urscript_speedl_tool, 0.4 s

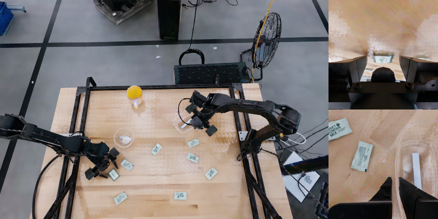R 149 925 313, -33 93 -18, -63 -7 78, 8. L -276 985 95, 46 74 -49, 72 1 69, 59. Camera 996, -1 91 40, 100 1 0

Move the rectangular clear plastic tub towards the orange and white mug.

speedl(in_tool([0.176, 0.161, 0.072, -0.13, -0.05, 0.35]), a=5) # right
rq_move(255) # right
speedl(in_tool([0.000, 0.000, 0.000, 0.00, 0.00, 0.00]), a=5) # left
rq_move(70) # left
